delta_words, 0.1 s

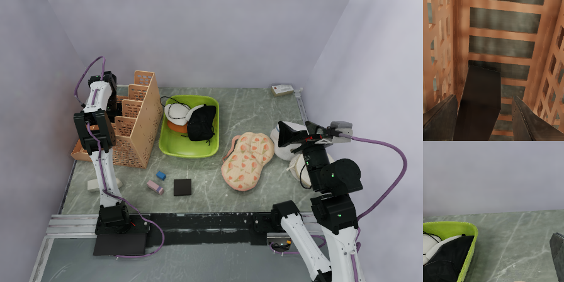R 264 527 384, -15 -20 97, 96 20 19, 90. L -409 893 645, -28 96 -1, 2 2 100, 38. Camera 957, 3 85 52, 100 -4 0

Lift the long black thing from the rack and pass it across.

R right 0 tipaway 0 open 1 L down 6 away 3 tipaway 1 tipleft 1 open 1
